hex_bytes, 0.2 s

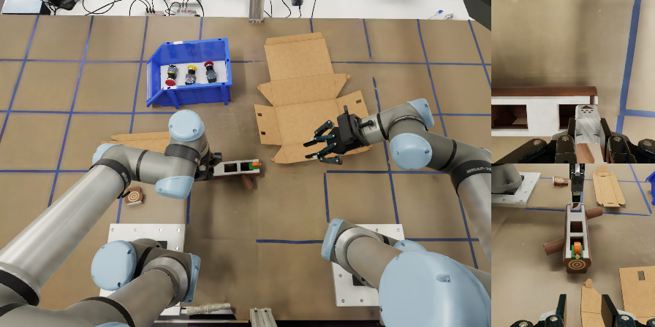R 203 786 300, -76 64 -7, -9 0 100, 36. L -131 865 271, -1 100 -1, -100 -1 -8, 24. Camera 959, 1 95 31, 100 -1 0

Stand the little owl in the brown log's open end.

8008008008008008009878067F9816800800800FFF
